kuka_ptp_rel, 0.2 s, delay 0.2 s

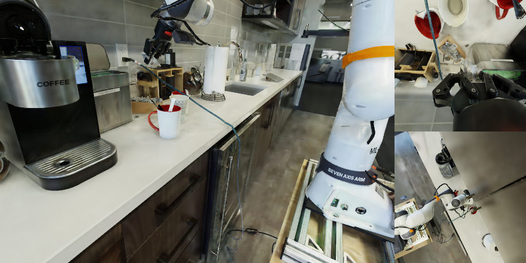R joints -3 10 4 -106 7 149 -14, 738 13 261, 52 8 -85, -14 99 0, 48. Camera 85 642 342, 49 -77 -40, -83 -56 6

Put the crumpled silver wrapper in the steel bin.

PTP_REL {A1 3.94, A2 5.20, A3 -0.61, A4 7.11, A5 -4.16, A6 -0.58, A7 6.58}
GRIP(7.2)
